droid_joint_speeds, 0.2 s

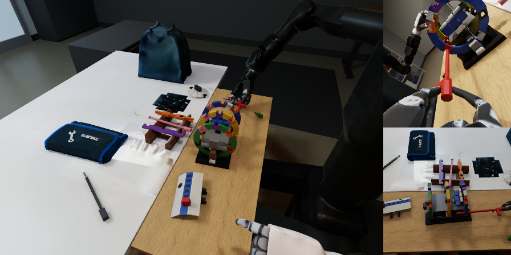R joints -73 -58 113 8 101 6 16, 407 -172 71, -29 94 -18, 67 6 -74, 14, tips 9 95 175, 10 130 186, -6 89 119, -24 94 123, -44 99 121. L joints 24 24 27 -34 28 -3 -2, 299 366 146, 79 -36 -49, 61 39 69, 24, tips -13 102 175, -12 150 179, 3 103 116, 23 104 115, 41 111 118. Camera 312 608 570, 28 -72 -63, -93 -36 0

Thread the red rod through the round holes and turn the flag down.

[-0.11, 0.06, 0.19, -0.08, 0.13, -0.12, -0.07, 1.00, 0.000, 0.000, 0.000, 0.000, 0.000, 0.000, 0.000, 0.000, 0.000, 0.000, 0.000, 0.000, 0.000, 0.000, 0.000, 0.00, 0.00, 0.00, 0.00, 0.00, 0.00, 0.00, 0.68, 0.000, 0.000, 0.000, 0.000, 0.000, 0.000, 0.000, 0.000, 0.000, 0.000, 0.000, 0.000, 0.000, 0.000, 0.000]
